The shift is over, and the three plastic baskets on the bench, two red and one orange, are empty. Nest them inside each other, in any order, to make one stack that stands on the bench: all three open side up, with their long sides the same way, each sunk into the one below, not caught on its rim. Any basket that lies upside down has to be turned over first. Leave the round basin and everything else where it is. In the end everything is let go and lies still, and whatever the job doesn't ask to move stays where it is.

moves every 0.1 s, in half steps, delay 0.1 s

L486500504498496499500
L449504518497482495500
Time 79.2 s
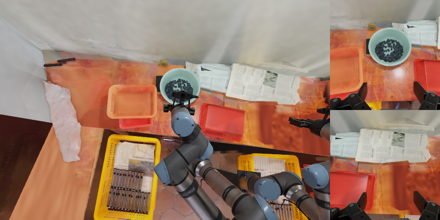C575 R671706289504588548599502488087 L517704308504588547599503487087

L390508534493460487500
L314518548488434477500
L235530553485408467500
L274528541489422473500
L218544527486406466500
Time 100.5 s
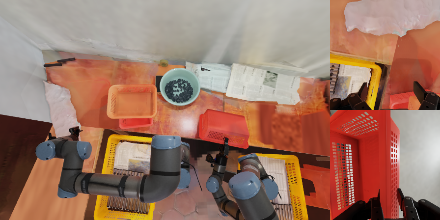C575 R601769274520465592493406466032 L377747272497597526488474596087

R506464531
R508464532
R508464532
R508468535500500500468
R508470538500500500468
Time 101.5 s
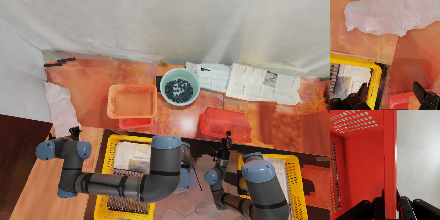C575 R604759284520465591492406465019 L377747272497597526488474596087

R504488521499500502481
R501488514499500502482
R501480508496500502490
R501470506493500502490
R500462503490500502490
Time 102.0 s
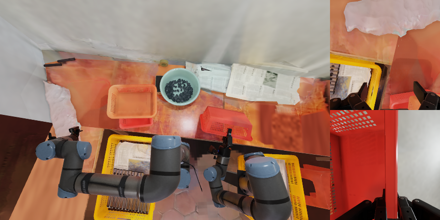C575 R604757286520466592493406466015 L377747272497597526488474596087

R500456503487500503485
R502454501487500503486
R502462501489500501487
R502472501493500499488
R502484501496500499488
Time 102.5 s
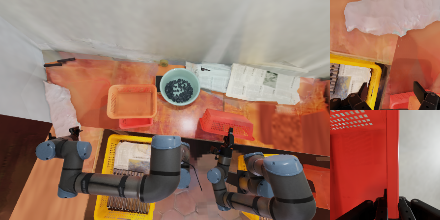C575 R604751286521471593494404472012 L377747272497597526488474596087

R502490501498500499488
R500496500
hold
hold
hold
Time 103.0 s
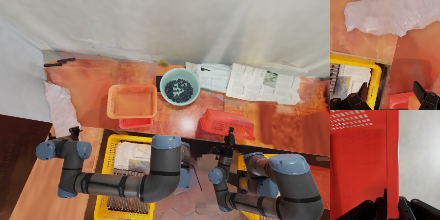C575 R604750286521472594494404472012 L377747272497597526488474596087

hold
R502490501483500505490
R502480501468500508490
R502478501453498511490
R500478500443498513490
R500484500437498514490
R498490499435498514490
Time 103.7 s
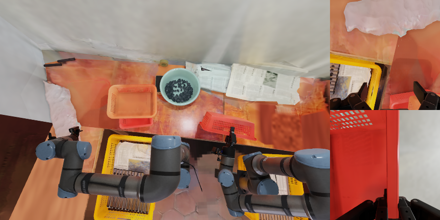C575 R604747287522492597498400492012 L377747272497597526488474596087

R499500502435498514490
R497506503435498514490
R500514513436498515490
R502522520437498514490
R502518520452498512490
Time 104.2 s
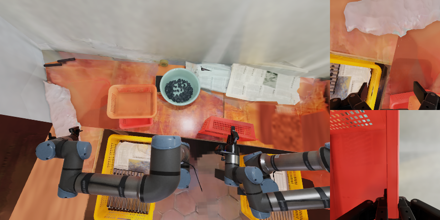C575 R604748287522527594505404526012 L377747272497597526488474596087

R504524524454498512490
R505526525457498512490
R505530525458498510490
R507530529456498510490
R509528533453498511490
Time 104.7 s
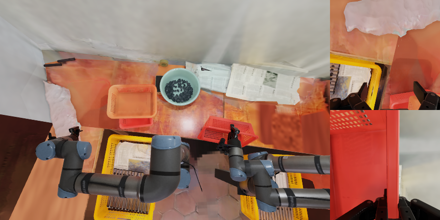C575 R605752290519548586509412547012 L377747272497597526488474596087

R507522529458498510490
R506518533461498510490
R507514536463498511490
R507514539464500509490
R505512538467500509490
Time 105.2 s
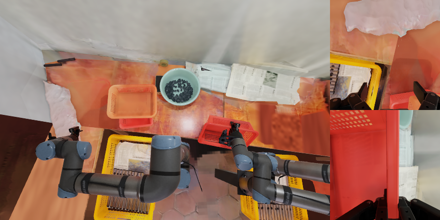C575 R607756296516568572513426566012 L377747272497597526488474596087

R507514539468500508490
R507516539468500508490
R507520539467500509490
R507520539470500509490
R507522539470500509490
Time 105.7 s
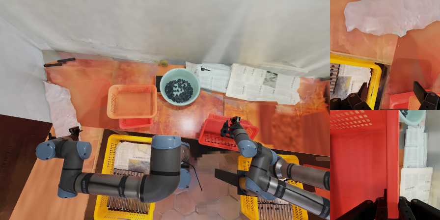C575 R609759301514580559516440578012 L377747272497597526488474596087

R507524539470500509490
R507526539468500508490
R507528539468500508490
R506520531475500505490
R506522531477500507490
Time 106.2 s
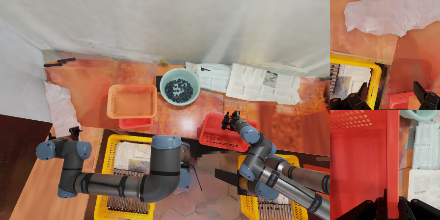C575 R610762306511588547517452586012 L377747272497597526488474596087

R506524531477500507490
R506528531474500507490
R506530533472500509490
R506526531475500505490
R507528529475500505490
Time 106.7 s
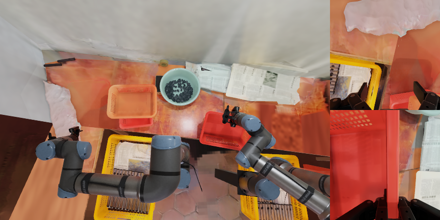C575 R611766310508593535518465592012 L377747272497597526488474596087

R506530531475500505490
R506532531474500507490
R508534532474500507490
R506532531474500507490
R506534531475500505490
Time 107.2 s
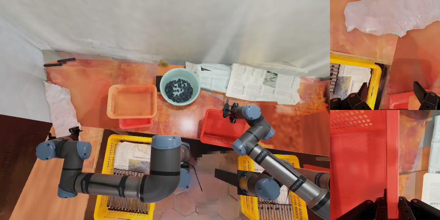C575 R612771315505598520519479596012 L377747272497597526488474596087

R506536531475500505490
R508536532475500505490
R508538532475500505490
R508538532474500507490
R505530525481500505490
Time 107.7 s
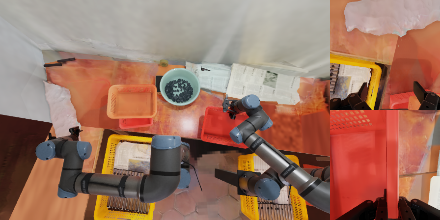C575 R614776319502600507519492598012 L377747272497597526488474596087

R507530523481500505490
R507530523481500505490
R505532525481502505490
R505532525478502505490
R504532524481502505490
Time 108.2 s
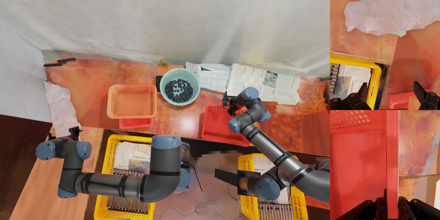C575 R615781322500600498519502598012 L377747272497597526488474596087

R505530522481500505490
R505526519483500505490
R505524519485500503490
R503522518486500504490
R502520517487500503490
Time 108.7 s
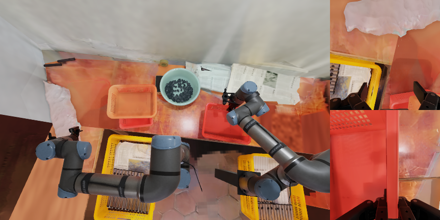C575 R615785325498599488519512597012 L377747272497597526488474596087

R503518515487500503490
R501516514490500502490
R503516513490500502490
R503514513492500501490
R501514511493502502490
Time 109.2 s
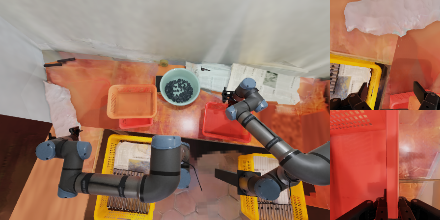C575 R616787327497598482519518597012 L377747272497597526488474596087

R502512510493502502490
R501510508493502502490
R501510508493500502490
R501508508
R501508508
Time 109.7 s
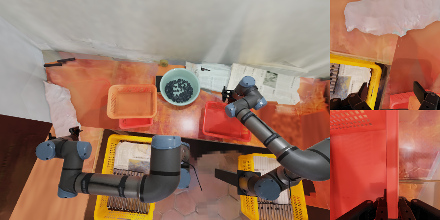C575 R616789328496598479519522596012 L377747272497597526488474596087

R501508508496500502490
R501508508
R501508506496500502490
R501508506
R501508506494500501490
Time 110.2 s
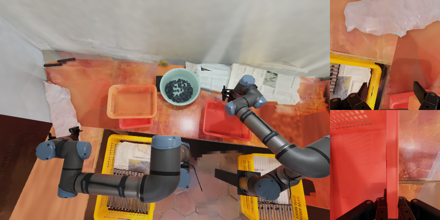C575 R616790329496597476519524595012 L377747272497597526488474596087

R501508508
R501508508
R501506508496502502490
R501506506
R499504504
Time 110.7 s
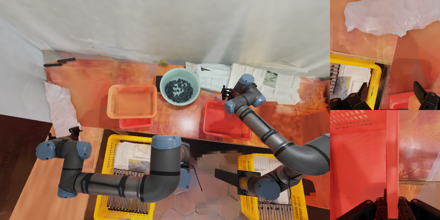C575 R617791330496597475518526595012 L377747272497597526488474596087

R500502503
hold
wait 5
R500512500
R500524500
R500532500
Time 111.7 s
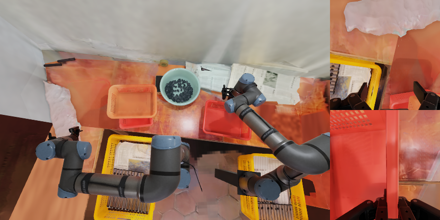C575 R617792330494596474519527594012 L377747272497597526488474596087

R500534497
R500532497
R500524497498500499532
R500516497498500499532
R500510497498500499532
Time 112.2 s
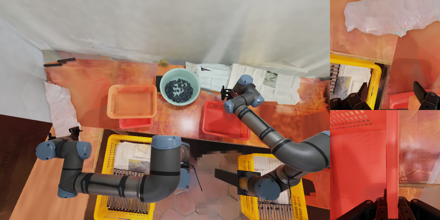C575 R617796330495596474519527594012 L377747272497597526488474596087

R500506497500500500532
R501504498500500500526
R501504498500500500510
hold
hold
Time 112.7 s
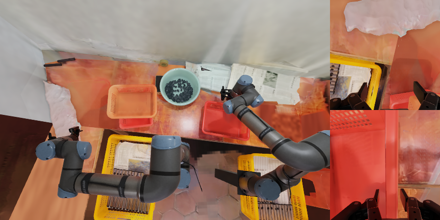C575 R617797330495596474519527594044 L377747272497597526488474596087

hold
hold
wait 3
R500486503500500500513
R502476507500500500513
R502464510500500500513
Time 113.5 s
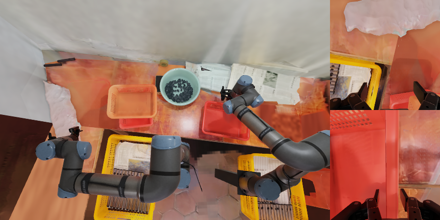C575 R617797330495596473519527594044 L377747272497597526488474596087

R501454514502500501513
R500450516502500501505
R500448516
R501452514
R501452514501500498513
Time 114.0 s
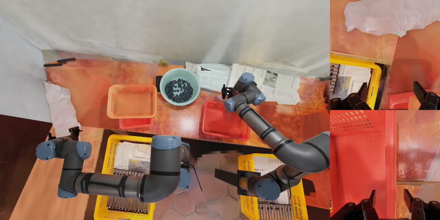C575 R617791331495596473519527594057 L377747272497597526488474596087

R501452514501500498513
R501450514501500498513
R503448515500500500513
R503448515502500501505
R503446515
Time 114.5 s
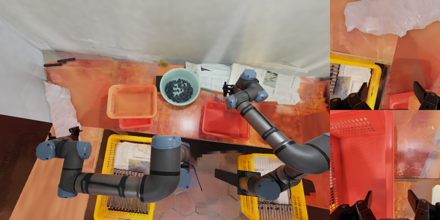C575 R617784334495596473519527594070 L377747272497597526488474596087

R501452514
R500464510
R499474507
R499484504
R500490503
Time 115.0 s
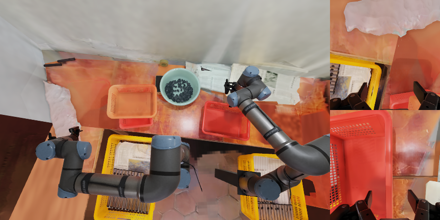C575 R618779335495596473519527594070 L377747272497597526488474596087

R499492502
R499494502
R499494502
R499496502
hold
